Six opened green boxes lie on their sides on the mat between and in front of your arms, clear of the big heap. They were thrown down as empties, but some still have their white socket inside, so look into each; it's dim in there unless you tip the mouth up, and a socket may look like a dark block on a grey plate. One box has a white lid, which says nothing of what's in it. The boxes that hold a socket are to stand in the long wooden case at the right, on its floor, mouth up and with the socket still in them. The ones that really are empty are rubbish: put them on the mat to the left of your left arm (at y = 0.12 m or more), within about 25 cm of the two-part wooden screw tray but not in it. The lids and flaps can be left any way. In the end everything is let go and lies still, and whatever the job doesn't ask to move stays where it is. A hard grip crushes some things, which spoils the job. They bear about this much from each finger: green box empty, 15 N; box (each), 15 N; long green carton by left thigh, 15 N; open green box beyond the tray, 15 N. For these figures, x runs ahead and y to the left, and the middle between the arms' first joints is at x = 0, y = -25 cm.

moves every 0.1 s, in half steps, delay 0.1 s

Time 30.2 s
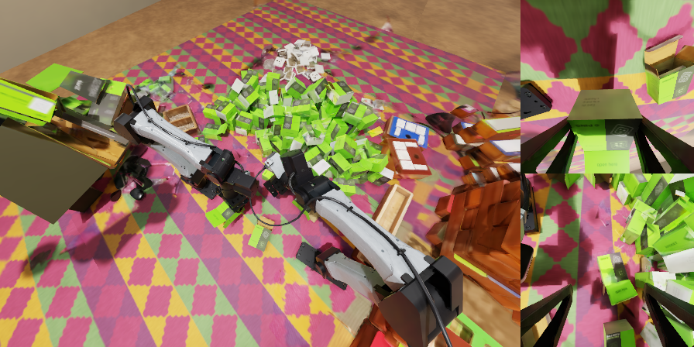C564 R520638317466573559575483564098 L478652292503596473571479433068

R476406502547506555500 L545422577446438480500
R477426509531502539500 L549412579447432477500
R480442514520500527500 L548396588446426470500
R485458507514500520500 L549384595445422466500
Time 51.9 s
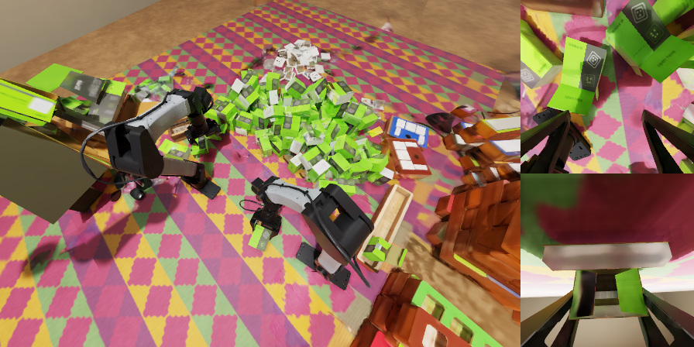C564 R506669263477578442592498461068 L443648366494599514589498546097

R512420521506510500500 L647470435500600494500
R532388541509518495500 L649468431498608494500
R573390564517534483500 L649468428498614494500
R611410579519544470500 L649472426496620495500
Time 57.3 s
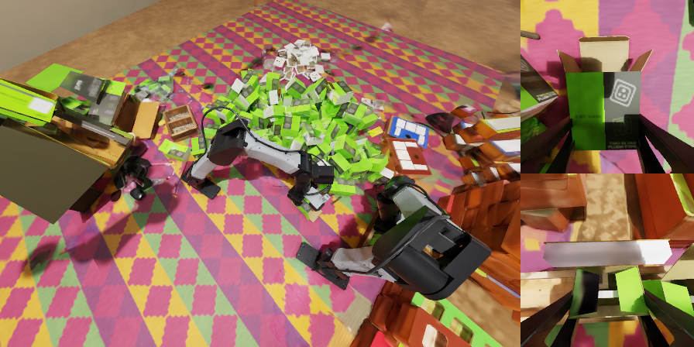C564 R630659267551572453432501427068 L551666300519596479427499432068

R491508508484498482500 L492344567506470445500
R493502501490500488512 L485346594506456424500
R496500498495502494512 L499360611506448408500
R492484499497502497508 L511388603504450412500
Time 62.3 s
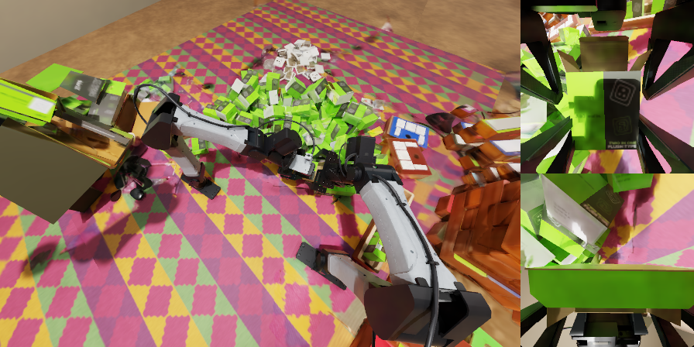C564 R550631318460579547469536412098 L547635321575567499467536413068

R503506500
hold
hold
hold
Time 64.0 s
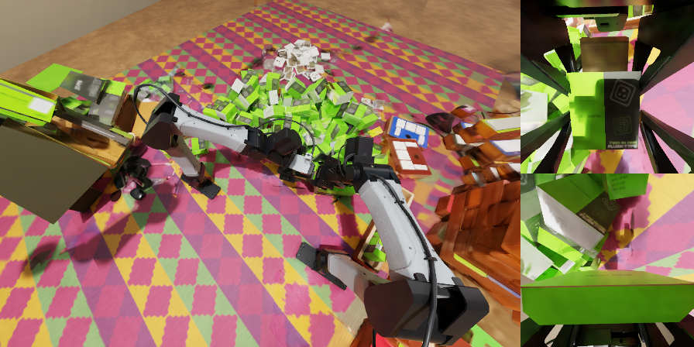C564 R551632318461580546468535412068 L547634321575567499467536413089

R508480494 L408412502
R515464484 L412420501
R550426479511504491500 L439466499501500510500
R581392478520508480500 L463494500500500513500
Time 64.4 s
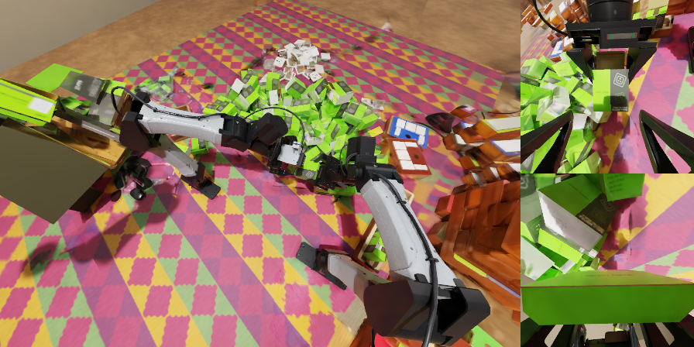C564 R554630317462580546466534412068 L535619321577563499469537413089

R606370473528514468500 L480504501501500510500
R618370468530518458500 L486500502501500507500
R631394457521524451500 L490494501
R642410451512528446500 L493492501
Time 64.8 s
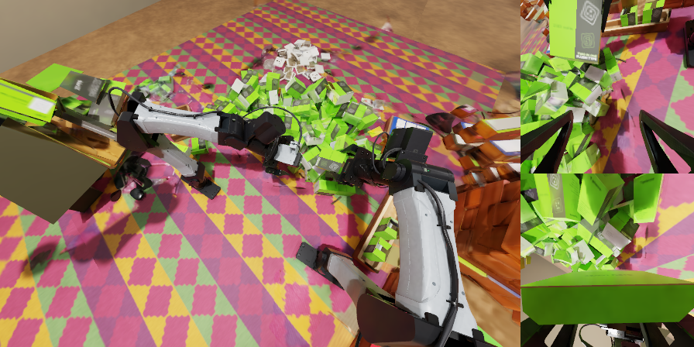C564 R572608315480575564462554425068 L533621321574567499467536413089

R656448446492534447500 L496490501
R665480444475538453500 L497492500
R665532441453538466500 L497494500
R664572442438536479500 L498494501
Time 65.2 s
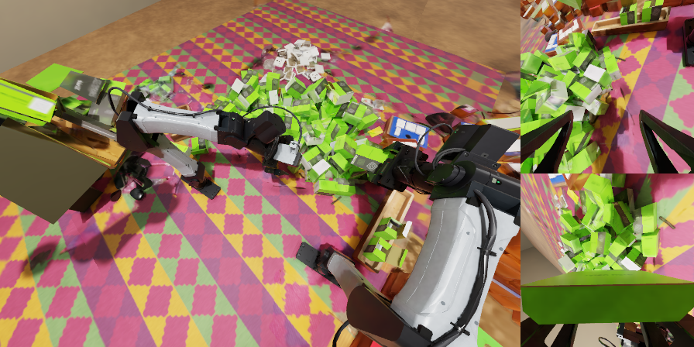C564 R593600309507577564459560431068 L532620321574567499466536413089

R656596436430532489500 L498494501
R648600430428530493500 L500494500
R641598425430526494500 L500494500
R637598423429524497500 L500496500
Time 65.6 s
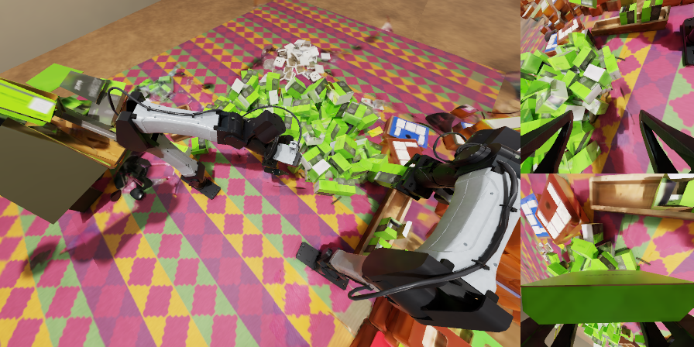C564 R621617301518594529444534424068 L532620321574567499466536413089

R628606423432520500500
R623614422433518502500
R595616427443512501500
R576610438453508498500
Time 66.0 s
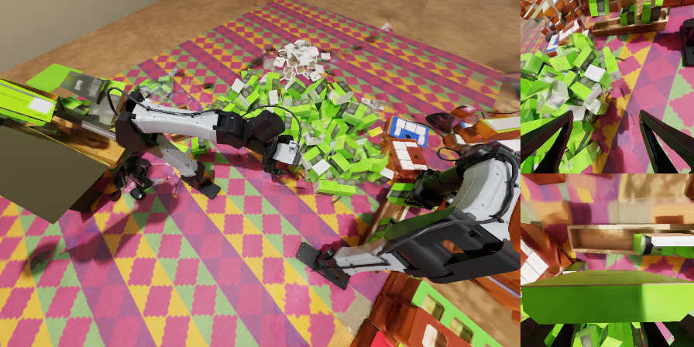C564 R640636292515599498434509425068 L532620321574567499466536413089

R545584454468502496500
R527566467478500495500
R515540474483498496500
R512522480486498496500
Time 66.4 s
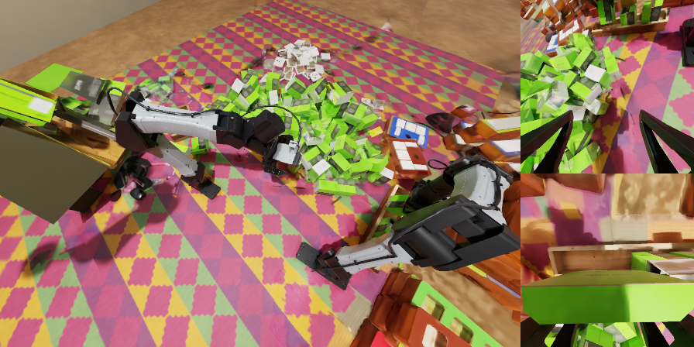C564 R644647289515598490433503426068 L532620321574567499466536413089

R509514479486498496500
R506514479486498499500
R503514476486498499500
R502514477484498500500
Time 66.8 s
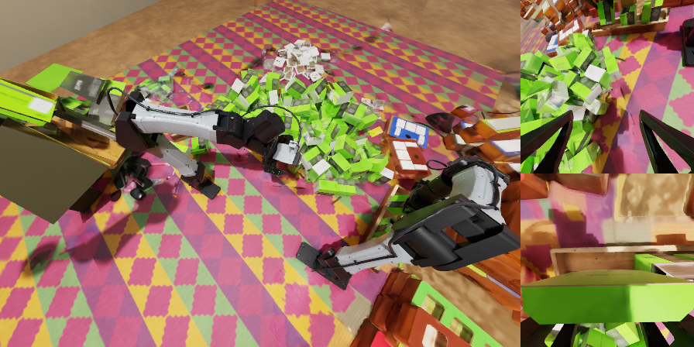C564 R645647289517598490433504426068 L532620321574567499466536413089

R500512479487498500500
R500508484491500502500
R497504490
R498502494
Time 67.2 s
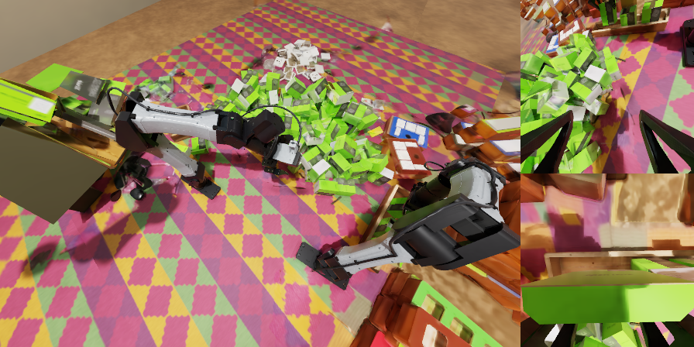C564 R646648287518597485434501425068 L532619321574567499467536413089

R497500497
R496500498
hold
hold
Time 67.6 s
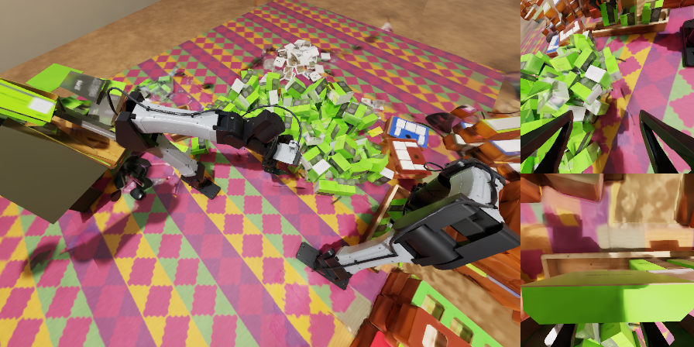C564 R645649286517597484434499425068 L532619321574567499467536413089

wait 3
R508496501
R516494500503500497500
R516500500
R514506504
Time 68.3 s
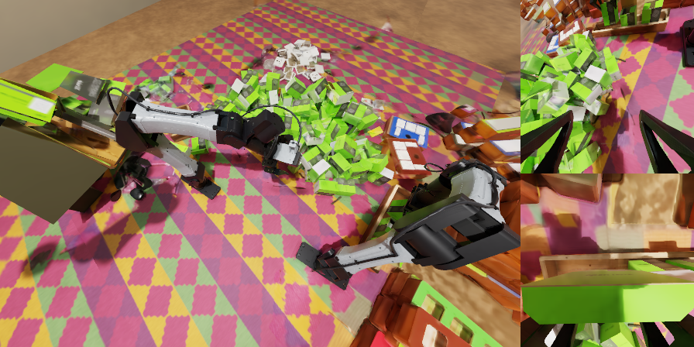C564 R646649285516597484433498426068 L532619321574567499467536413089

R511512509
R508520509
R511524504
R513526497
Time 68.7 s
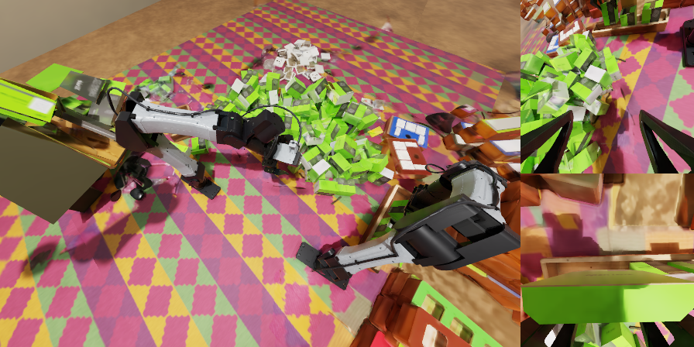C564 R647651285516597484433499426068 L532619321574567499467536413089

R520522496
R522522495
R520522496500500494500
R519522497499502493500
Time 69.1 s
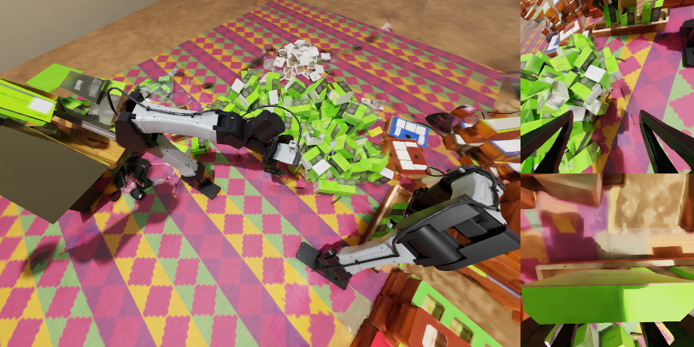C564 R649653283517597484433499426068 L532620321574567499466536413089

R513522502494502487500
R510520505488504479500
R502520509482504473500
R499512508478504468500
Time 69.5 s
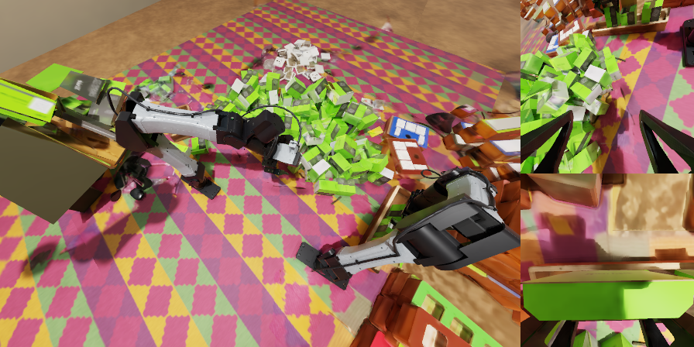C564 R648657283520596479433498426068 L532620321574567499466536413089

R498506513479504466500
R499500517482504466500
R494504518487502472500
R491508518492502478500
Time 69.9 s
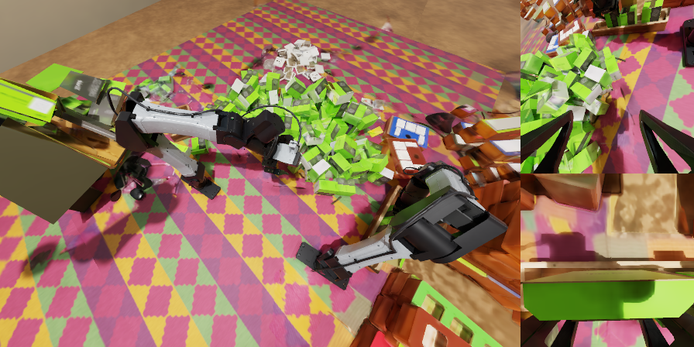C564 R646659284532589467434496425068 L532620321574567499466536413089

R495506515497502484512
R498504513502502490512
R499486511504504492508
R498468510504504492500
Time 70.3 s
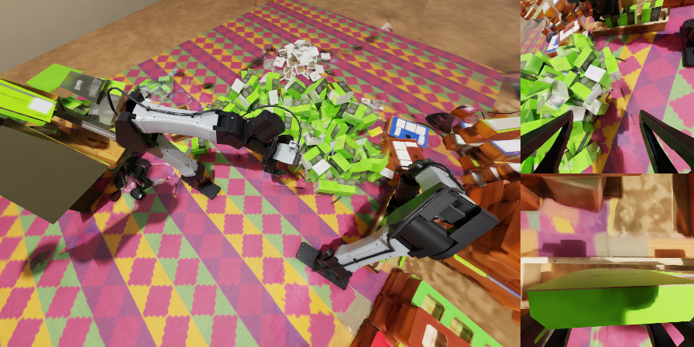C564 R645660285536587466434497425080 L532620321574567499466536413089

R490426516502504493500
R485384523502502493500
R484368521504502492500
R478374508502502496500
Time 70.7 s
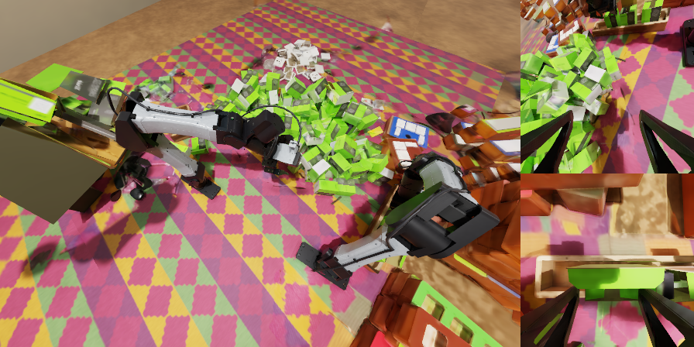C564 R645649290537587467434499424080 L532620321574567499466536413089

R478414493
R481448487
R482472489
R488478495
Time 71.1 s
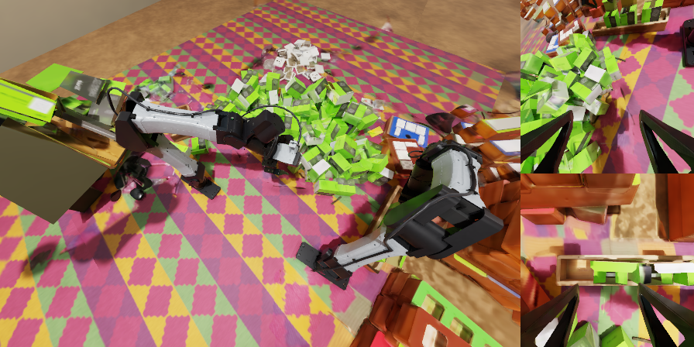C564 R643641289536587465434497425080 L532620321574567499466536413089

R493478498503502495500
R496478501505502493500
R497478503505502493500
R498484501503502495500
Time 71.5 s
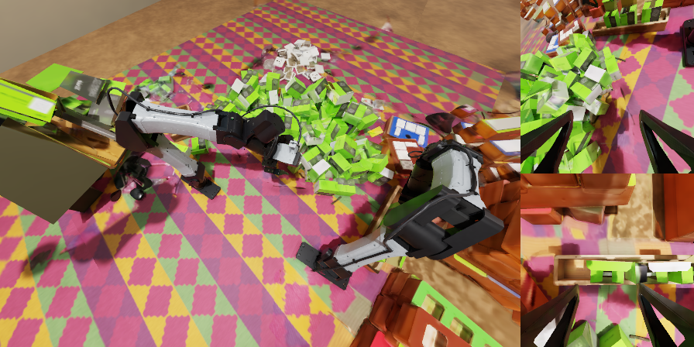C564 R642639289536587466434498425080 L532620321574567499466536413089

R498490501
R501498502
hold
hold
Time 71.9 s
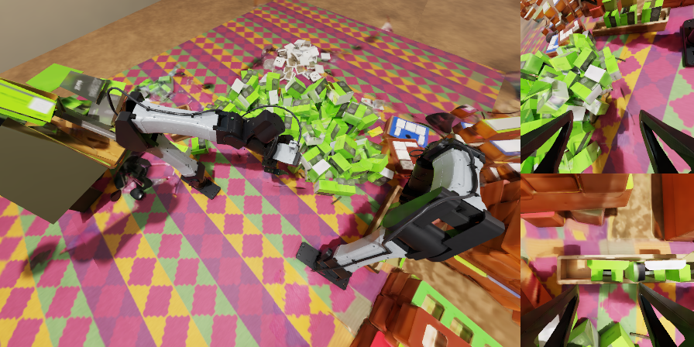C564 R642638289537586466433499426080 L532620321574567499466536413089

hold
hold
hold
hold
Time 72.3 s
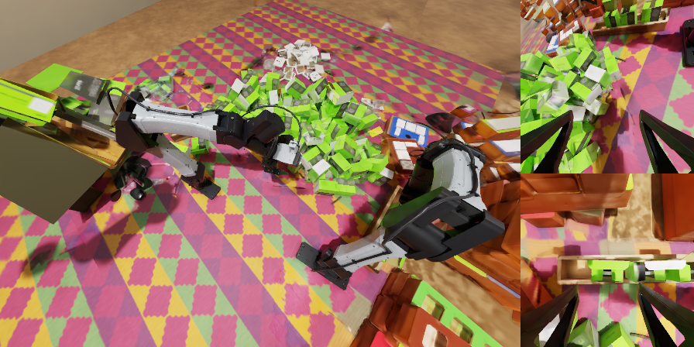C564 R642638289537586466433499426080 L532620321574567499466536413089

hold
hold
hold
hold
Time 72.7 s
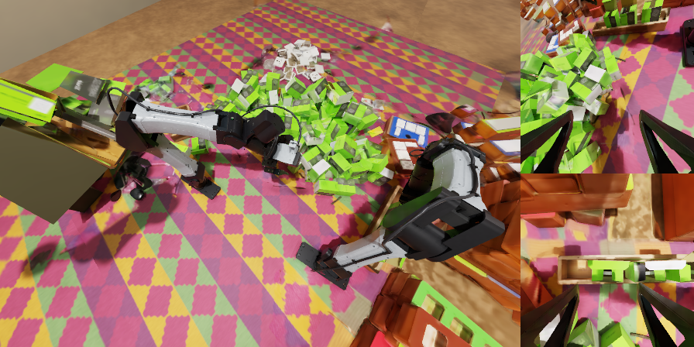C564 R642638289537586466433500426080 L532620321574567499466536413089

hold
hold
hold
hold
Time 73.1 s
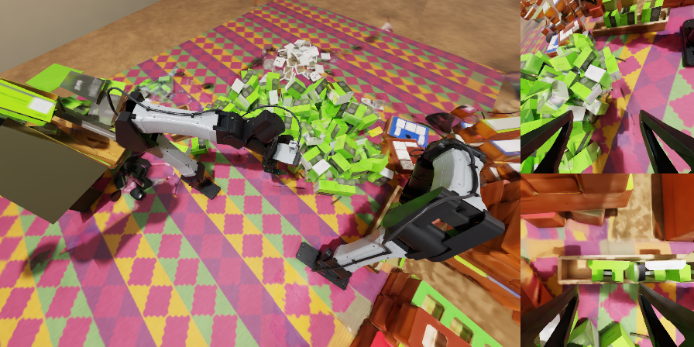C564 R642638289537586466433500426080 L532620321574567499466536413089

done
